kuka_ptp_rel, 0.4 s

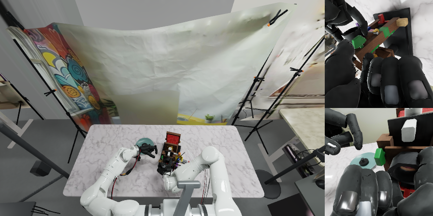R joints 0 -83 -41 -114 -92 -36 61, 414 23 186, 89 -43 -15, -22 -71 67, 49, tips 5 -118 215, 22 -174 205, 12 -122 113, 25 -126 115, 25 -115 98. L joints 57 -36 -46 -93 -8 -13 -34, 437 115 218, -51 -78 -36, 84 -36 -41, 32, tips -16 147 191, -5 178 196, -9 130 109, -4 127 98, 8 126 85. Camera -88 66 1320, 69 -1 -73, -1 -100 1

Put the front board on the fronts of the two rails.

R: PTP_REL {A1 0.86, A2 0.94, A3 0.82, A4 0.14, A5 0.22, A6 0.49, A7 -3.55}
R: GRIP(2.5)
L: GRIP(30.9)
